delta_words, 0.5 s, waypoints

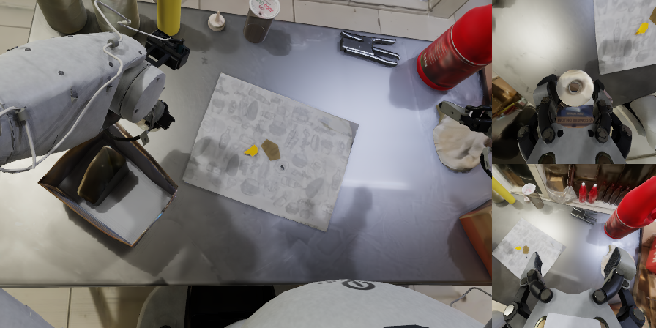R 544 588 322, -24 58 78, 96 3 28, 120. L -43 705 289, 13 97 22, 87 0 -50, 60. Camera 867, 19 94 27, 98 -19 0

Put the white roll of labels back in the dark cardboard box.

L left 22 up 2 near 111 cw 6 close 6
